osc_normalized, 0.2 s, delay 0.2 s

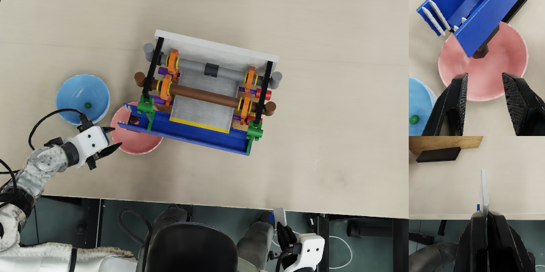R 124 -167 78, 82 34 -45, 21 -93 -32, 3. L 265 222 110, 55 -58 -60, -80 -56 -21, 32. Camera 77 -5 940, 26 3 -97, 13 -99 0

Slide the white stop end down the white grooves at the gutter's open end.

[-0.006, 0.070, 0.016, 0.208, 0.028, -0.043, 1.00, -0.029, -0.039, 0.026, 0.087, -0.122, -0.067, 0.42]
